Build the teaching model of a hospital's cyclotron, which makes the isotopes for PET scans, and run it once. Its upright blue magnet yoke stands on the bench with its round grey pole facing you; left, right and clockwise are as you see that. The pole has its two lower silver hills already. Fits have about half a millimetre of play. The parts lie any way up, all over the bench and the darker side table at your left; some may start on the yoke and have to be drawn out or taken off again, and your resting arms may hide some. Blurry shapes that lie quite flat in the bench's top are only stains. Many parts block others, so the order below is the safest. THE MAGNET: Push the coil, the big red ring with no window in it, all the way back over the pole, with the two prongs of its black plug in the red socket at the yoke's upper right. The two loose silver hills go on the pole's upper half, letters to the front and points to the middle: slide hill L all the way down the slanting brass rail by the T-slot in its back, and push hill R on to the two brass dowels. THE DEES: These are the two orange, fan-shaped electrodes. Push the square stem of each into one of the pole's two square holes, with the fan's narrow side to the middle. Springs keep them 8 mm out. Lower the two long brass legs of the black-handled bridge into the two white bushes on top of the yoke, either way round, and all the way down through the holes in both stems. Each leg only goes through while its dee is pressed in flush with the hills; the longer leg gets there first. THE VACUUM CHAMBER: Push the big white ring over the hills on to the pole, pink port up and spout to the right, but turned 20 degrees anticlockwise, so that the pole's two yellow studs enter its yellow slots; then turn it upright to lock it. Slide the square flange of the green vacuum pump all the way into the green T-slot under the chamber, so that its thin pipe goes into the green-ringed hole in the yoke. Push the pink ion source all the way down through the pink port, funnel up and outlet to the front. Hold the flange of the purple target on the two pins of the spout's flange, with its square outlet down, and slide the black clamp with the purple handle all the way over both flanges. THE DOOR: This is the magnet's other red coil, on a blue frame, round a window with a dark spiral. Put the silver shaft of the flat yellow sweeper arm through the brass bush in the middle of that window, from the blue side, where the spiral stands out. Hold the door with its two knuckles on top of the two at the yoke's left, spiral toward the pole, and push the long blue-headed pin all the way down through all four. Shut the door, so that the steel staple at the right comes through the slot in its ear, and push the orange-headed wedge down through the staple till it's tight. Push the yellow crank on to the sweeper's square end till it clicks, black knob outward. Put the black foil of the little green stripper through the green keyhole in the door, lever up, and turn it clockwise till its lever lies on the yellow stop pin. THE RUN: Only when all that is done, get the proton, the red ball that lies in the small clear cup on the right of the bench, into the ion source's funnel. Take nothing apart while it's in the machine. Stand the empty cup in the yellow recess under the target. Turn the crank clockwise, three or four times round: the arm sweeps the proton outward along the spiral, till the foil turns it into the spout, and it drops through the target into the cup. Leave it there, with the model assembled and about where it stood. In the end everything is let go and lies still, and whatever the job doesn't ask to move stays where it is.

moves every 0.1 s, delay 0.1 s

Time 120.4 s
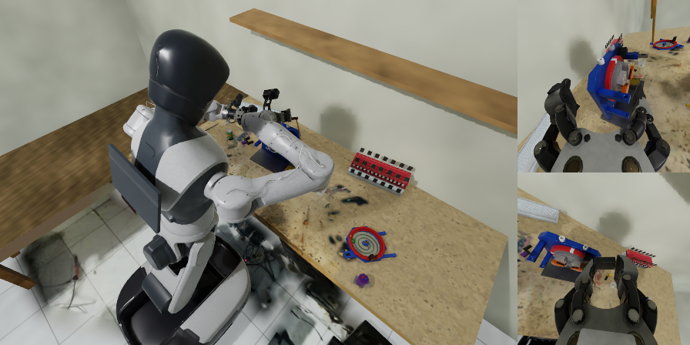C550 R533683495555539574582459460035e549662388 L498720532598505483483521404099e374698499

R496489526509506505490 Le499495503
R497485530511506505490 Le499495503
R495487527510505506490
R495490525509504506490
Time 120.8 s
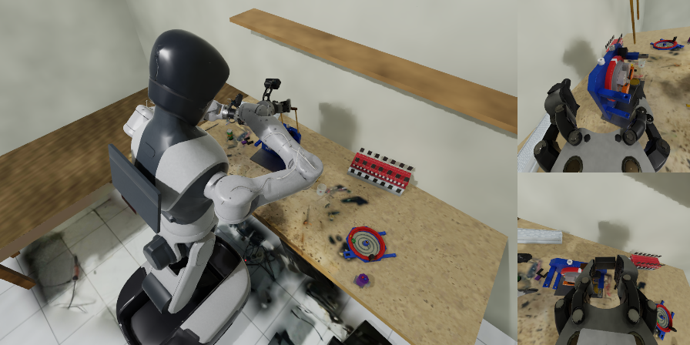C550 R533677507560531574580471447035e542674398 L498720532599505483483522404099e374697500

R496491525509504506490
R497492522508503505490e477523519
R496494518507502504490
R497497511504501503490
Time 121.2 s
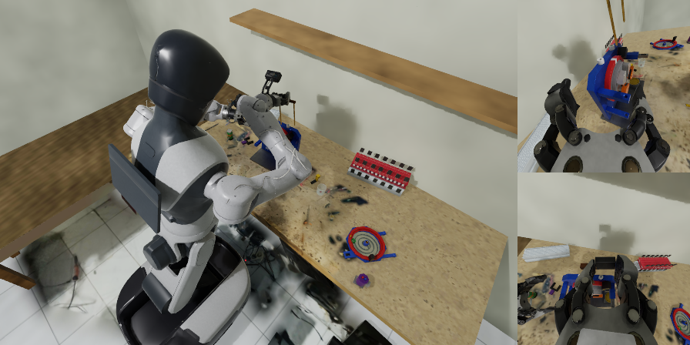C550 R532673516562526574578483440035e534683406 L498720532598505483483521404099e374697500

R498499509503500503490
R499500510504499504490e483524505
R499502509504499505490e479529505
R497505507504499506490
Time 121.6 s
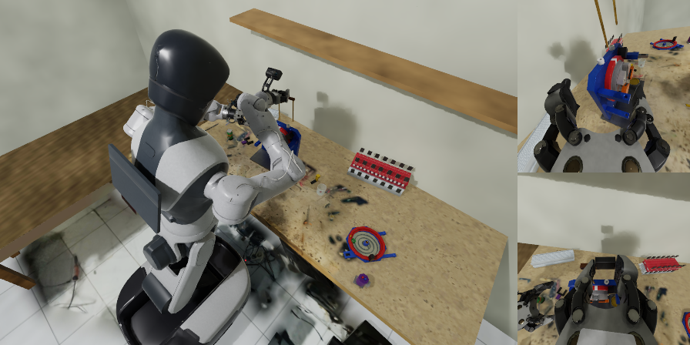C550 R532672520561524576579489440035e529688409 L498720532598505483483521404099e374697500

R498503507503499504490
R499501507503499503490
R499500507503499503490e480519505
R499500505502499503490e477521505
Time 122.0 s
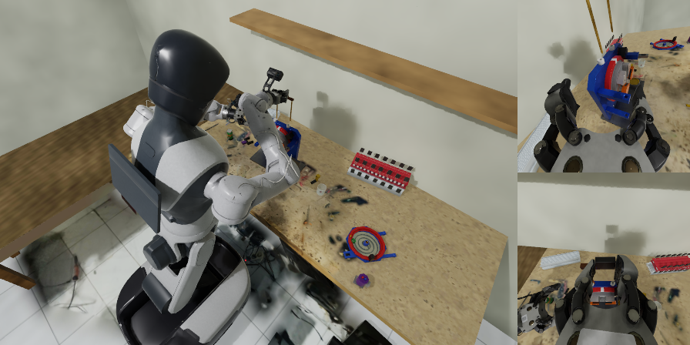C550 R531673523559523577580496440035e525694410 L498720532598505483483521404099e374697500

R497503502501500504490
hold
hold
hold
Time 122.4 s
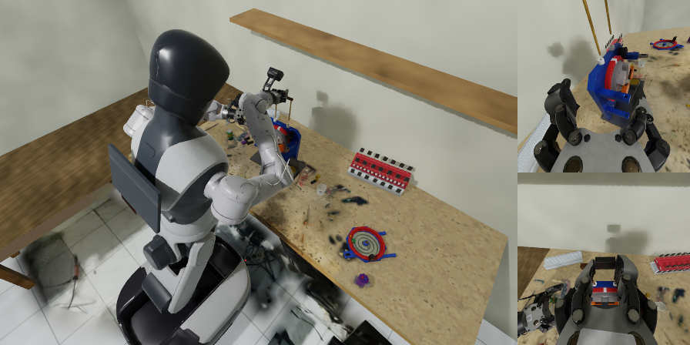C550 R531673523558524578581499441035e519698411 L498720532598505483483521404099e374697500

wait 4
R500503501
R500507501501499500490
R500506501e487514499
R500506500e484515500
R497508500
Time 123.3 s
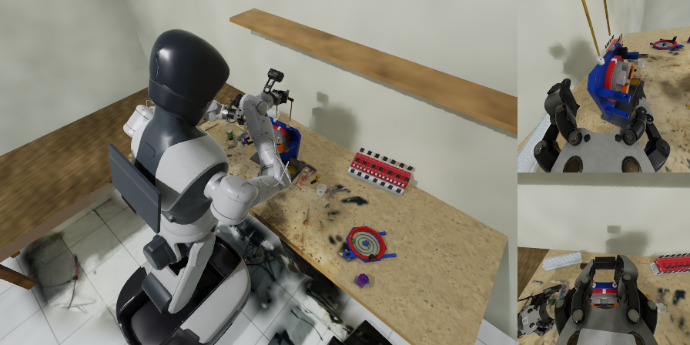C550 R532674524558523578581499441035e517701410 L498720532598505483483521404099e374697500

R498506500
R499502500
R499501500e487508501
R499502500e485510501
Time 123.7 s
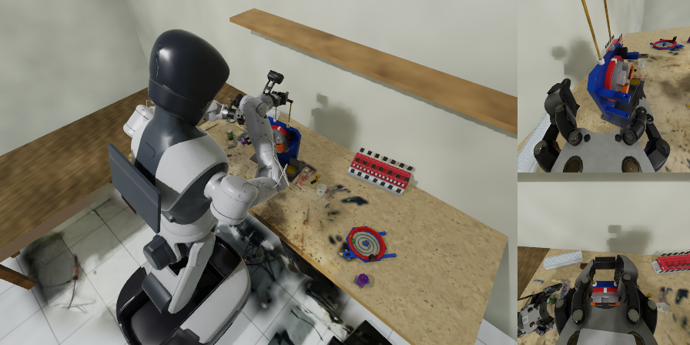C550 R531676524557524578581499441035e515704410 L498720532598505483483521404099e374697500

R499505500
R499504500
R499502500
hold
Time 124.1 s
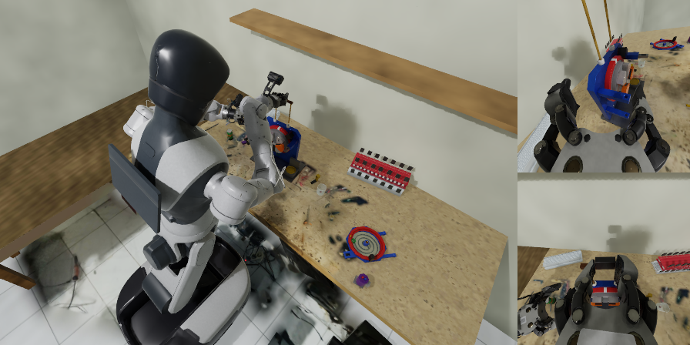C550 R531678524557524578581499441035e511706410 L498720532598505483483521404099e374697500

Re494503501
Re494503501
hold
hold
